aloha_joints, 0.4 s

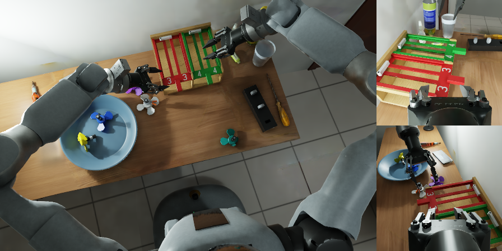R joints -136 -54 76 69 80 -4 -55, 607 -115 235, 12 69 -71, 99 -17 0, 40. L joints 145 50 -77 -81 -81 4 35, 574 44 151, 18 -72 -67, -97 -24 0, 67. Camera 160 34 1109, 22 -4 -97, -19 -98 0
[2.524, 0.873, -1.345, -1.406, -1.416, 0.064, 0.612, 0.66, -2.371, -0.950, 1.321, 1.197, 1.389, -0.064, -0.952, 0.39]

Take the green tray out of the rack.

[2.588, 1.086, -1.411, -1.312, -1.436, 0.049, 0.642, 0.67, -2.369, -0.952, 1.324, 1.198, 1.391, -0.063, -0.953, 0.39]
